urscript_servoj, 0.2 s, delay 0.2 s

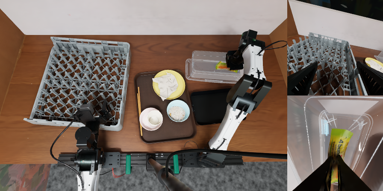R joints -20 142 129 -66 1 68, 493 -444 75, 18 -8 -98, -98 -2 -18, 11. L joints 0 2 2 -9 0 -12, 241 252 180, 99 2 -15, 5 -98 21, 91. Camera 10 45 900, 35 -1 -94, -1 -100 1
servoj([-0.3548, 2.4724, 2.2483, -1.1486, 0.0237, 1.1873]) # right
rq_move(223) # right
servoj([-0.0081, 0.0282, 0.0306, -0.1599, 0.0010, -0.2064]) # left
rq_move(0) # left

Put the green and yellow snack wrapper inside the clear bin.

servoj([-0.3579, 2.4923, 2.2484, -1.1332, 0.0449, 1.1640]) # right
rq_move(255) # right
